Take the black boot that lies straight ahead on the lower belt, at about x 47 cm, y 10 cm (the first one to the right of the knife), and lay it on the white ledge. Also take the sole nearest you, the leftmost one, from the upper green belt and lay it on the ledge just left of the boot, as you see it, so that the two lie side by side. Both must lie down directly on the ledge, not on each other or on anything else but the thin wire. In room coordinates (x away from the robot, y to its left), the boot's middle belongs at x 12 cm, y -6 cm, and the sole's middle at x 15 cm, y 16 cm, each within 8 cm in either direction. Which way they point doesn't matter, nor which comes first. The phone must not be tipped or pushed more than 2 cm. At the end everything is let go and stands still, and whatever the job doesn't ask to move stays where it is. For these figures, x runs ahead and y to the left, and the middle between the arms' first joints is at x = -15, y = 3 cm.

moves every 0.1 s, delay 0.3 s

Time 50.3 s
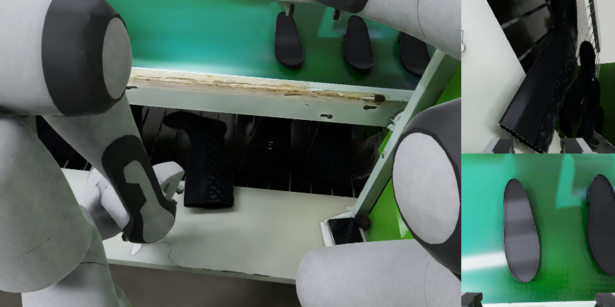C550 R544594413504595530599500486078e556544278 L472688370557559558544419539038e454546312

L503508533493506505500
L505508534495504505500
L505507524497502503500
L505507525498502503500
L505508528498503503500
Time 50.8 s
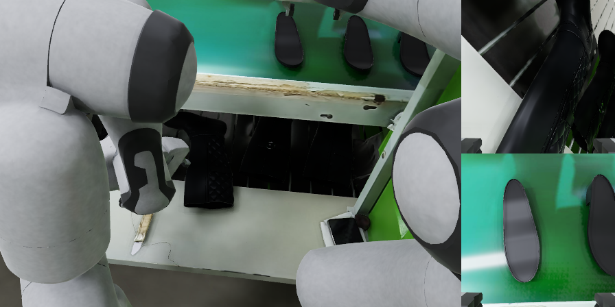C550 R544594413504595530599500486078e556544278 L472690386556571543557430543077e468550318

L505508526497502502500
L507510521497501502500
L506509516498501502500
L505508518
L506508514498500501500
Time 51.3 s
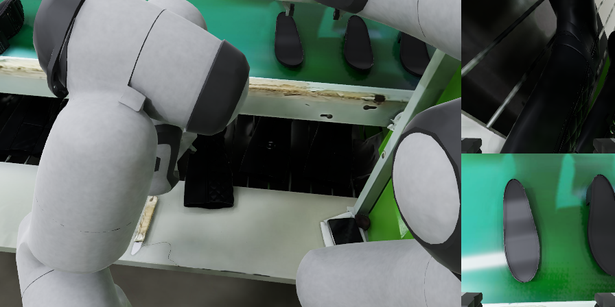C550 R544594413504595530599500486078e556544278 L474694399553576537563435543077e481558325

L505507510
L505506508499500501500
L504506507
L503505506499500501500
L502504504
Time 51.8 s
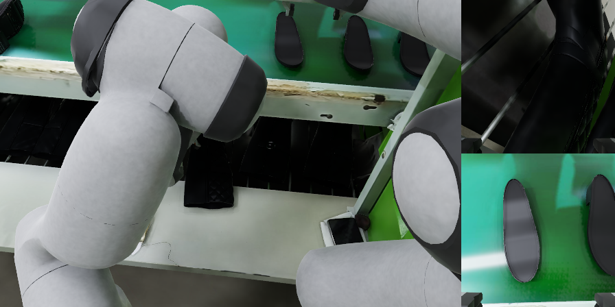C550 R544594413504595530599500486078e556544278 L476697406552578535565438544077e486564329

L503504505
L503504505499500501500
L504504506
L503503503
L501502501
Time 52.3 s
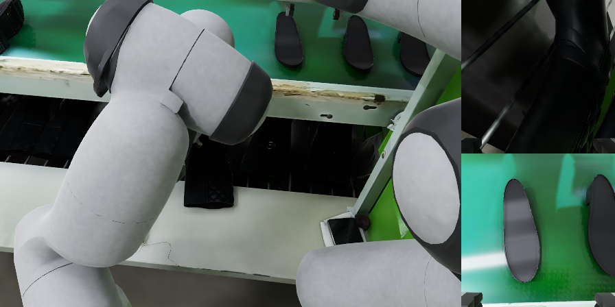C550 R544594413504595530599500486078e556544278 L476699409551579534566439544077e488566331

hold
hold
L502502500
L502502500
hold
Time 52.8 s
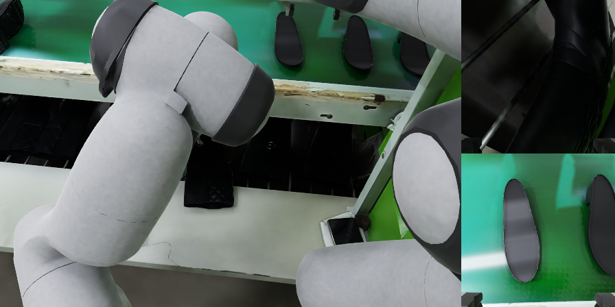C550 R544594413504595530599500486078e556544278 L477699410550580534566440545077e489567331

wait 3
L502504499
L504508499499500501500
L506511500
L506510501499500502500
L505506501
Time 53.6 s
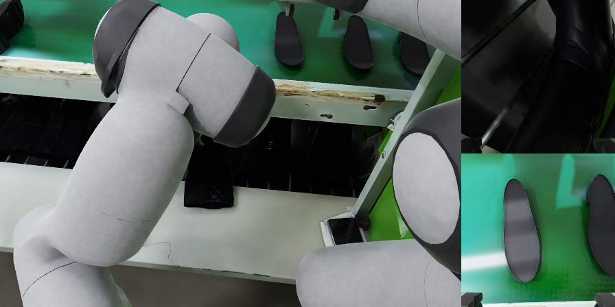C550 R544594413504595530599500486078e556544278 L478701410550580534566440545077e490568332

L505503500
L507501500
L509501500
L511500500
L511499500
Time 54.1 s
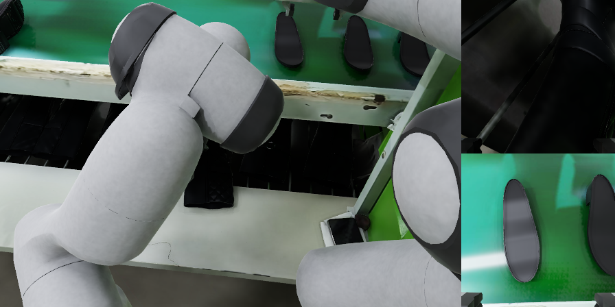C550 R544594413504595530599500486078e556544278 L480704410549581533567441545077e493571333

L507496499504500499500
L505492499507500497500
L503489497509500496500
L503488497508500496500
L503489496509500497495
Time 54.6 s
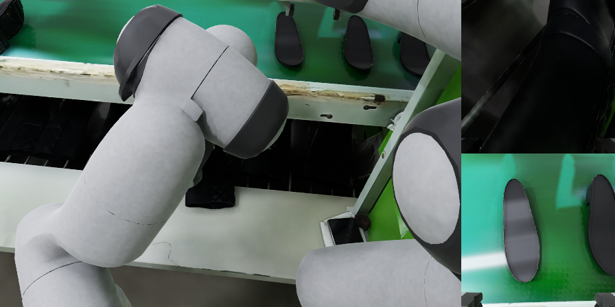C550 R544594413504595530599500486078e556544278 L485704410549580535567439544077e494571331

L504490496510501498495
L504489496510501498488
L504489496510501498495
L503490496510501498488
L504491496509501498500
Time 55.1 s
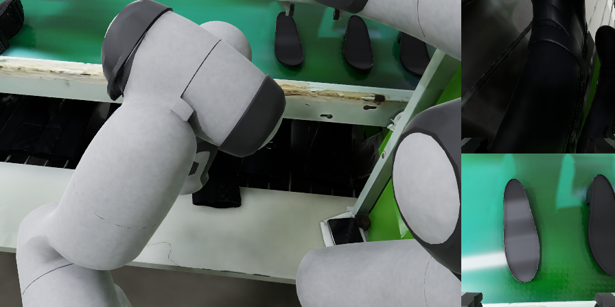C550 R544594413504595530599500486078e556544278 L486699409553570547564430532068e492567328

L504494497505501499500
L504496499
L502497500
L502497500
L502497500
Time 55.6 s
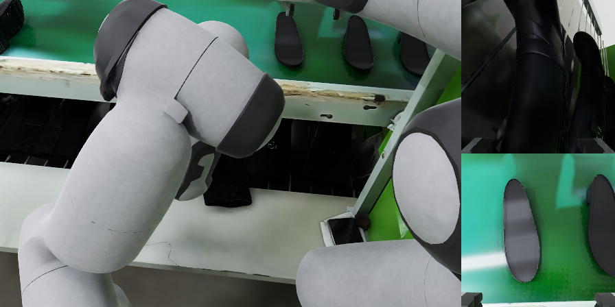C550 R544594413504595530599500486078e556544278 L487697407555563555563426522055e491565326

L502497500
L502498500
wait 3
L500501501498500500509
L499502501496499500509
L497504503492499501513
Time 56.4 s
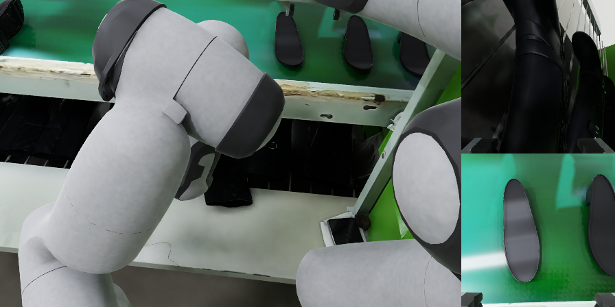C550 R544594413504595530599500486078e556544278 L488696408555563555563425521055e491565326

L496506504490499502509
L494508504489499503510
L492510503489499503506
L489511500489500504506
L485510500489500504500
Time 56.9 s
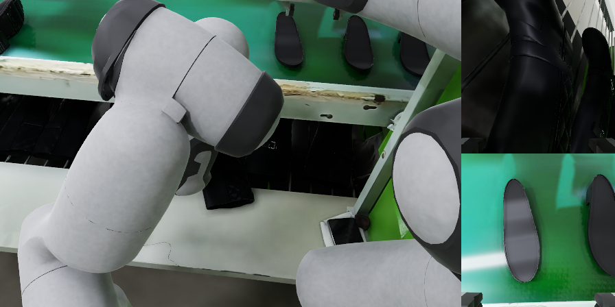C550 R544594413504595530599500486078e556544278 L487697409554569548563429531071e491565327

L483507498492501503500
L483504498495502502500
L485503497497502501500
L488503497
L490503497498501500500
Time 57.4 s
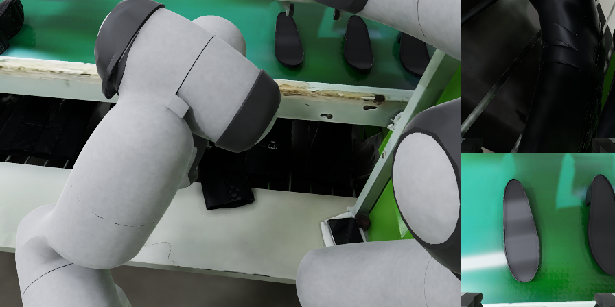C550 R544594413504595530599500486078e556544278 L482700408551578536567438541075e491567330

L491503498
L490503498498501501500
L490503498
L491503497
L493503498
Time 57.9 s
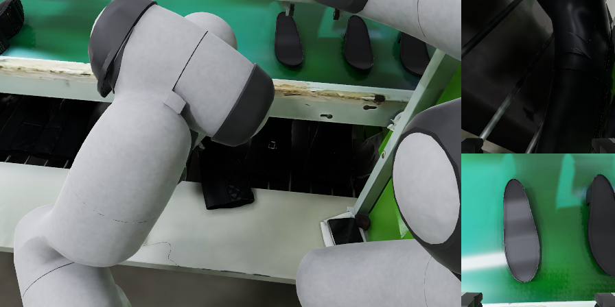C550 R544594413504595530599500486078e556544278 L477700407552579532568439541075e489567331

L495503499
L497503500
L497503500
L497503499
L497503499
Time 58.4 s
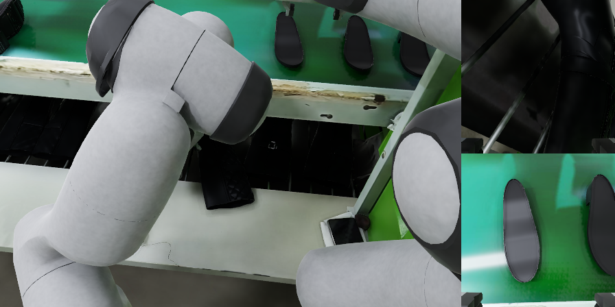C550 R544594413504595530599500486078e556544278 L475700407552580532568440541075e488567331

L498502500
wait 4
Le486494505
Le473489509
L499497501e463485511
L499497500e468488508
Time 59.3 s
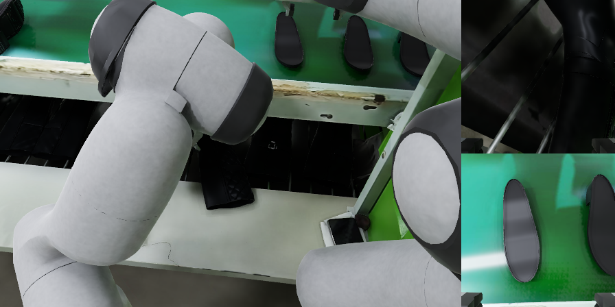C550 R544594413504595530599500486078e556544278 L475701406551580531568440542075e488567332

L502501498
L504500500
L501497503
L499498502
L499498500
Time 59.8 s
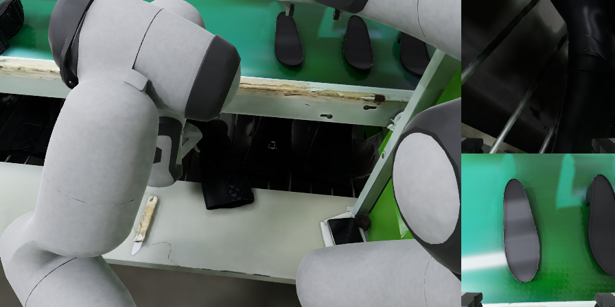C550 R544594413504595530599500486078e556544278 L475702406551580531568440542075e478564335

hold
hold
hold
hold
hold
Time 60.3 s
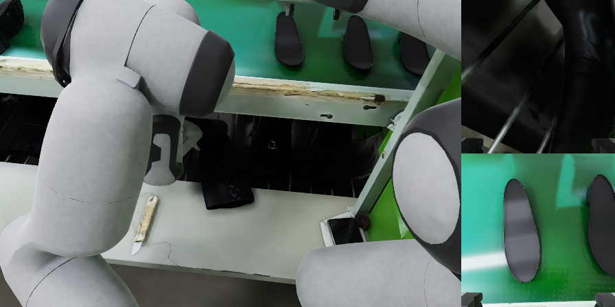C550 R544594413504595530599500486078e556544278 L475701407551580531568440542075e477563335

hold
hold
R499503491
R499507483498501500500
R498511471495502501500
R497512466494502502500
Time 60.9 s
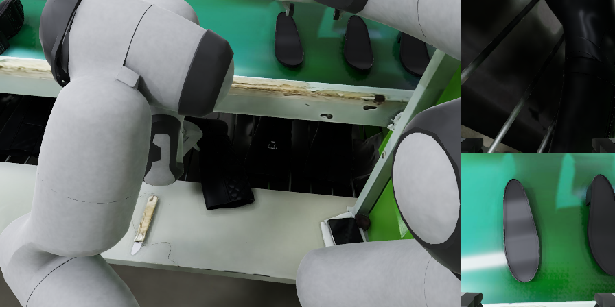C550 R544594413504595530599500486078e556544277 L475701407551580531568440542075e476563335

R498512466494501502500
R498513466495501501500
R498513466495502501500
R498513466495502502500
R499508478496501501500
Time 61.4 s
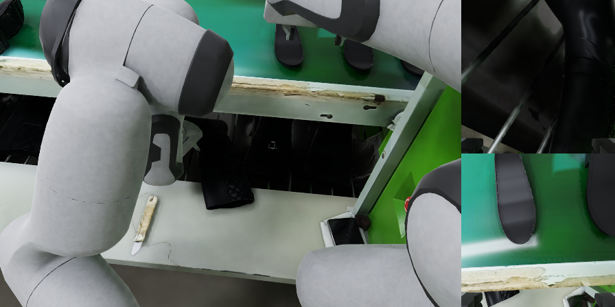C550 R544600398503598521599500484078e556546268 L475701407551580531568440542075e476563336

R498511482497502501500
R497519478496502501500
R497522474496502501500
R496524482498503501500
R495529492499503501500
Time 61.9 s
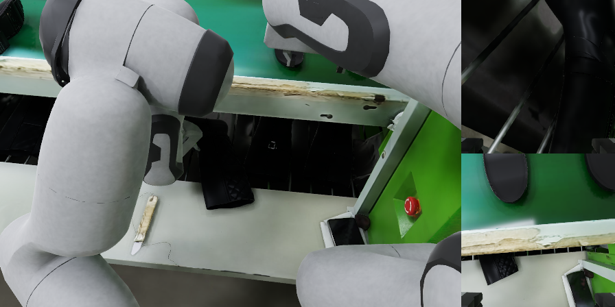C550 R544607385502599512598501480078e556549260 L475701407551580531568440542075e476563335

R495536495500503500500
R496536496500503500500
R495534496500503501500
R495535497500503501500
R497522499
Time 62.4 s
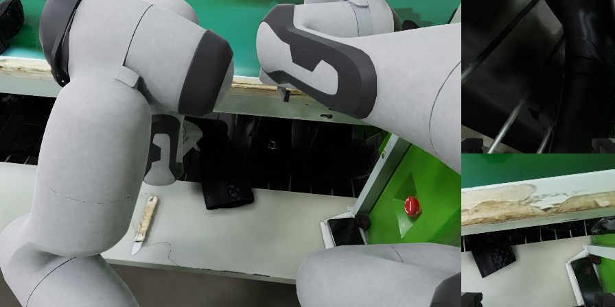C550 R542624377502600509597501475078e556550256 L475701407551580531568440542075e476563335

R496521498500502500500
R496526498500503500500
R495538497500503500500
R497524499
R497520500500501500500
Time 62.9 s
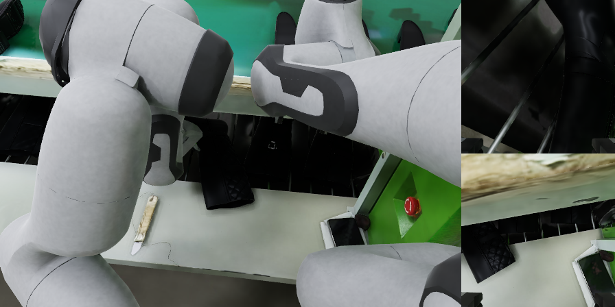C550 R540639376501600507595501470078e556549260 L475701407551580531568440542075e476563335

R496526500500502500500
R495539500500503500500
R498525502
R499519504501502501500
R499525506
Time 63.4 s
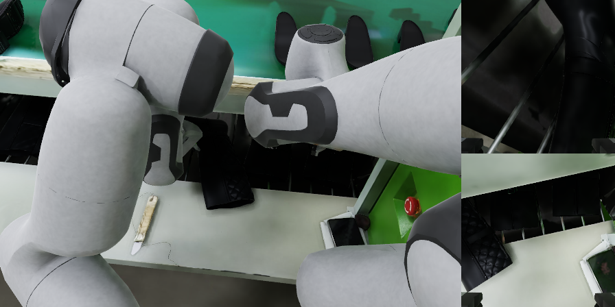C550 R538652375502600507594501467078e555546268 L475701407551580531568440542075e476563335

R498539506500502500500
R499525505
R499519506500501500500
R498523506501502500500
R498538507
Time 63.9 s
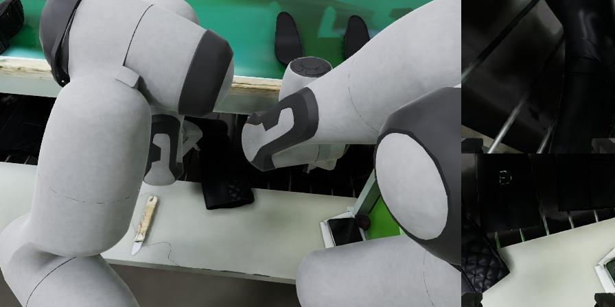C550 R537668377501600507593502463078e553543285 L475701407551580531568440542075e476563335

R500526506
R500520507500502500500
R498523507
R497538507500502501500
R500539510
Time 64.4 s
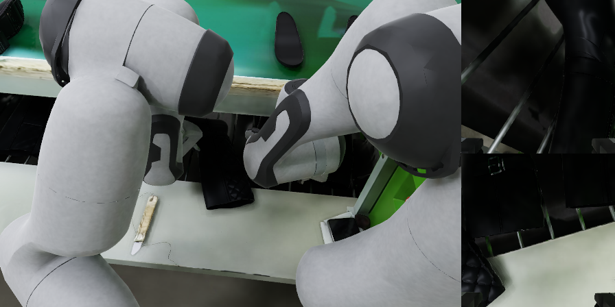C550 R537680379500600508592503461078e553545305 L475701407551580531568440542075e476563335

R502534511
R499522508
R498523507
R500525509
R497526509
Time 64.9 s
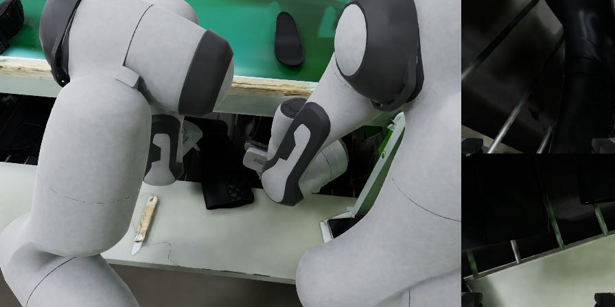C550 R537697383500600507591503458078e556552327 L475701407551580531568440542075e476563335

R491520507
R486506504
R483500502
R482500501
R482501501
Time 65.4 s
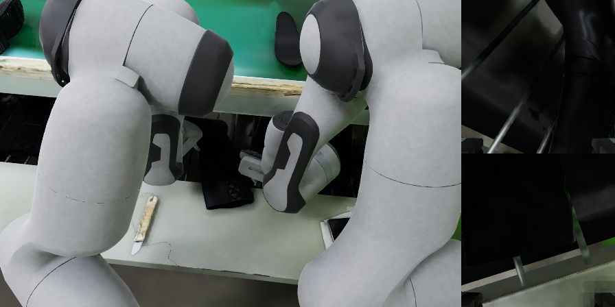C550 R534708386500600508591503459078e550560340 L475701407551580531568440542075e476563335

R482501502
R484501502
R489501502
R491501501
R491501501
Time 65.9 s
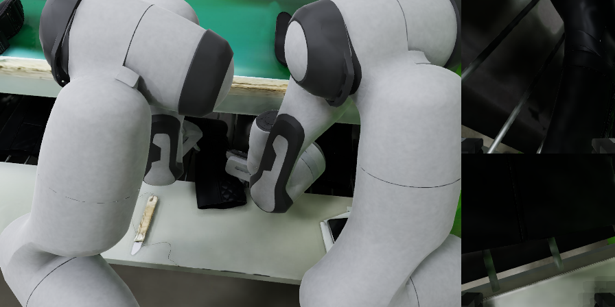C550 R525708387500600508591503459078e545560339 L475701407551580531568440542075e476563335

R490501501
R491500501
R494500501
R494500501
R493501501
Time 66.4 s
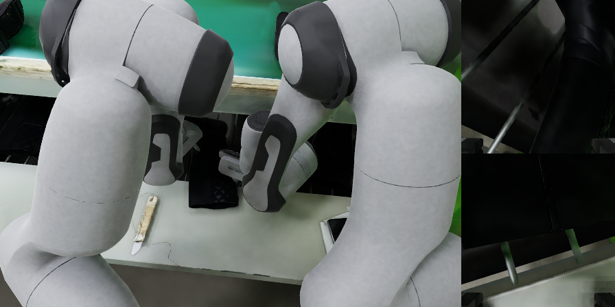C550 R521708387500600508591503459078e543561339 L475701407551580531568440542075e476563335

R494501501
R496501500
hold
hold
L506503500499501500500
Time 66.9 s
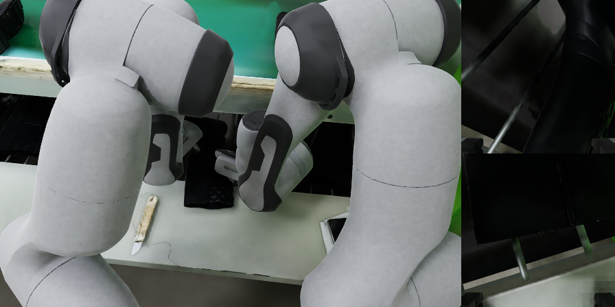C550 R519708387500600508591503459078e542561339 L475701407551580531568440542075e477563336

L512506500
L515508501499501501500
L514510501
L511507501499500502500
L508504501
L506502501
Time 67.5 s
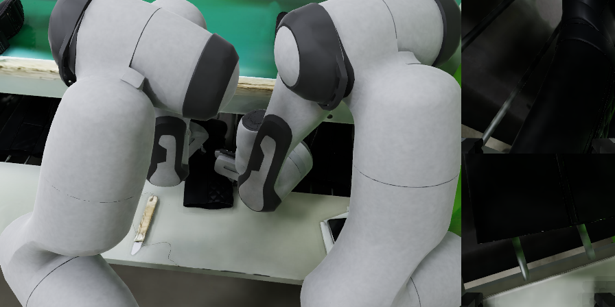C550 R519708387500600508591503459078e542561339 L479703406552581529569441541075e478564336

L507502501
L506500500501499500500
L506499501502499499500
L505496500504500497500
L504494499505500496500
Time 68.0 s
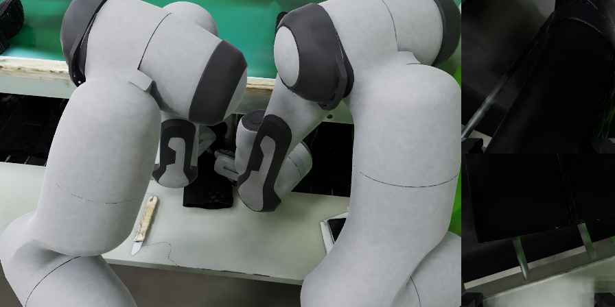C550 R518708387500600508591503459078e542561339 L483704406551581529570442542075e481565336

L504492499505500496500
L503492499504500496500
L504493499504500496500
L504493498504500496500
L505493498504500496500
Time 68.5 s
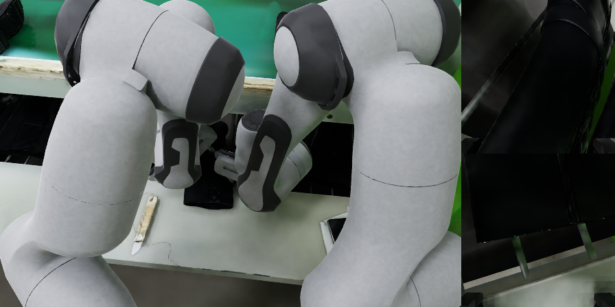C550 R518708387500600508591503459078e542561339 L485702406554577534567437538077e480564335

L505493498503501496500
L505496499502501497500
L504498499
L504499500
L504499500
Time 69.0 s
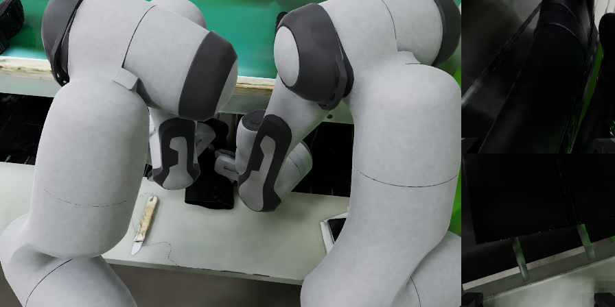C550 R519708387500600508591503458077e542561339 L485699406558572538564431534077e477562334

L504499500
L504499500
L504499500
L504499500
L505498499501500499500
L506497499502500498500
L507496499504500497500
L508495498504500497500
L509495498505500497494
L510496497505500497493
L511497497505500497493
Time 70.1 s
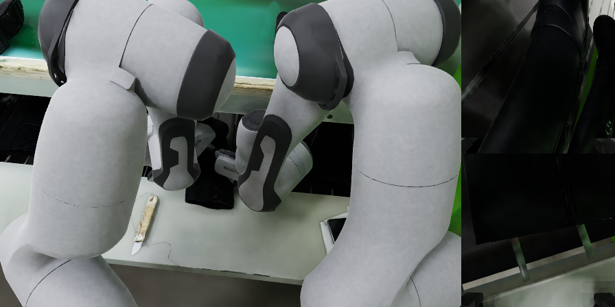C550 R519708387500600508591503458077e542561339 L486698406559570541563429532077e477561333

L510497497505501498500
L507498498503501499500
L505498499
L504499500
L504499500
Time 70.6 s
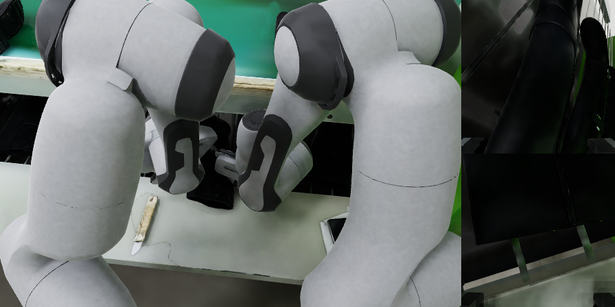C550 R519708387500600508591503459076e542561339 L488697405560565546561425526068e477561332

L504499500
L504499500
L504499500
L504499500
L504499500500500499493
L504499500500500499493
L504499500500500499486
L505499500500500499486
L505499500500500499493
L506499500500501499486
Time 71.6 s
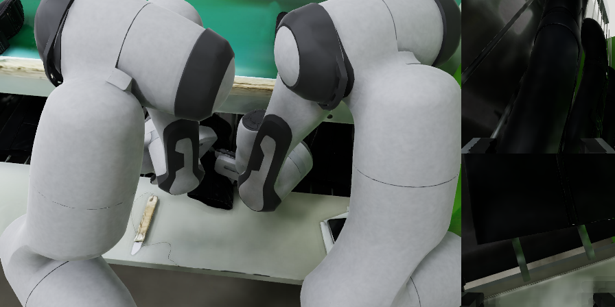C550 R519708387500600508591503459076e542561339 L487697405560565546561425526057e477560332

L505499500501501499486
L505500500500501499486
L505500500500500499493
L505500500500500499493
L505500500500500499493
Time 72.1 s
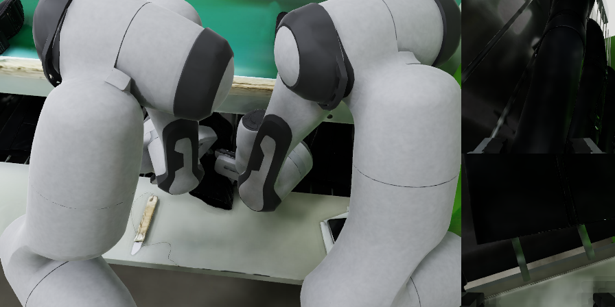C550 R519708387500600508591503459076e542561339 L487697405561565546561425526041e476560332

L505500500
L505500500
L505500500
L505500500
L505500500
L505500500
L505500500
R505499499 L505500500
R511498498 L505500500
R522495495 L505500500
R531493493 L502500501
R530483491 L499499501
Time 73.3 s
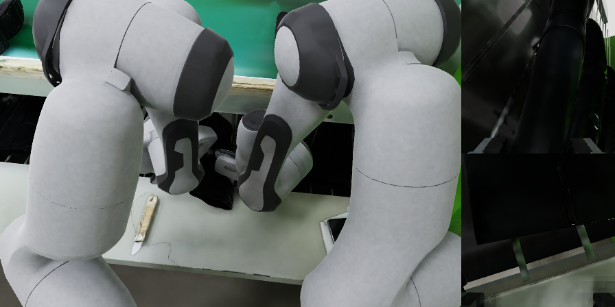C550 R519708387500600508591503459076e543560339 L488697405561564546560424525041e476560332

R524474489 L499498501502501500490
R516474489 L499498501
R515474488 L498495500504501498490
R513473489 L498493499505502498490
R515467488 L497491498506503497490
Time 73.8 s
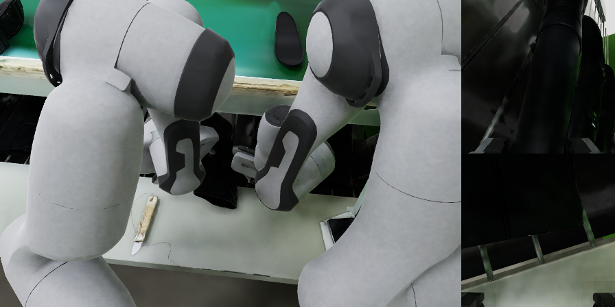C550 R531698383500600509591504459076e551553329 L489696405562564546560424524039e476560332

R510479491 L498492500504502498490
R505480492499499499500 L498492500504502498490
R504476495 L498491499505503498490
R508463493499499499500 L499489499507503497490
R505476493 L498491500505502498490
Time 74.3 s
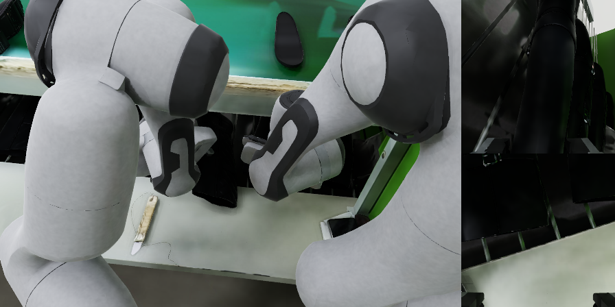C550 R535687379500600508591503460076e553545309 L488694404565559548559421517038e475559331

R504480493498499500500 L498491499504502498490
R507477495498498500500 L499490497505503497490
R506463494 L497487496507503496490
R503475494 L497491497505501498490
R504481494499499500500 L498491496504501498490
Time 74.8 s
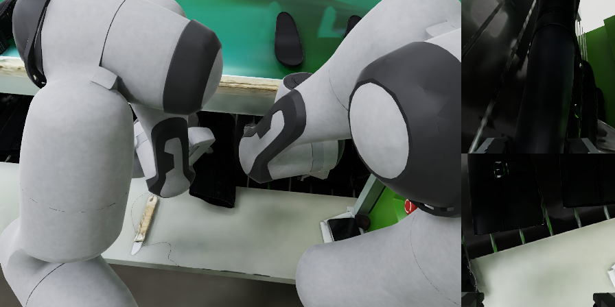C550 R536674378501600507592502462076e551543293 L488691403569554549558419509038e473558331

R506477495499498500500 L500489495505502498490
R506463494499498500500 L498486493506503497490
R503475494 L497490495504502498490
R504481498499499500500 L499489492
R506476501499498500500 L501488487
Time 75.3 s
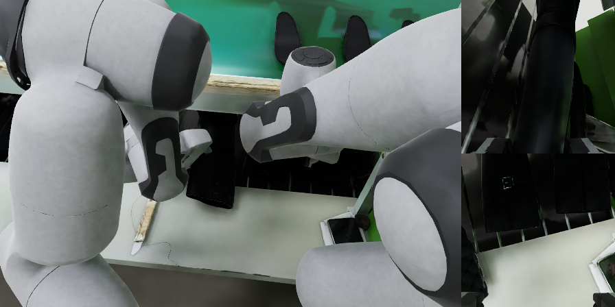C550 R538658376501600508594501465076e551545275 L487687400572548550555417500038e469555328

R507462501500497500500 L501484483
R506476498 L499489490
R505482499 L499493495
R506477502499498500500 L500494495
R507462504499497500500 L500492492
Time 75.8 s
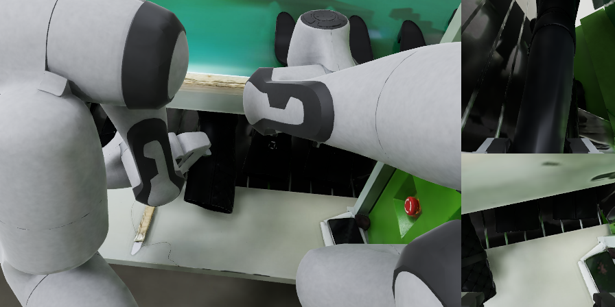C550 R539643375501600508595501468076e552548261 L487683394573546550555416498038e464551323

R506476500 L500492495
R505481500499499499500 L500495499
R506476502500498499500 L500498502
R507463503500497500500 L500498502
R507477500 L500498502
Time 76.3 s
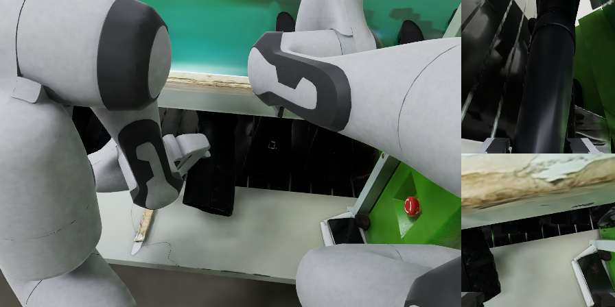C550 R540630377501600508596501472076e553550256 L487681391573546550555416498038e460549319

R507481501499499500500 L500498501
R506476503499498499500
R507463504499497500500
R506478501
R506486511501499499500
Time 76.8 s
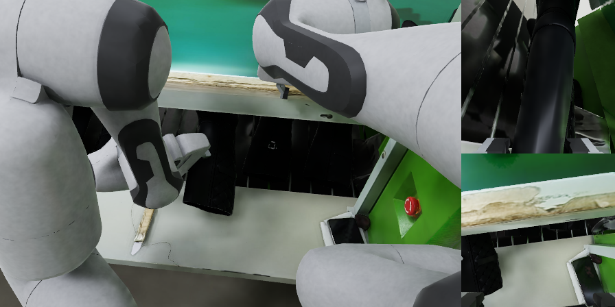C550 R541617378501600509597501476076e554551255 L487681391573546550554416498038e460549319

R506485522504498498500
R506480525504498499500
R507486525503499499500
R507491529504499498500
R506491535506498498500
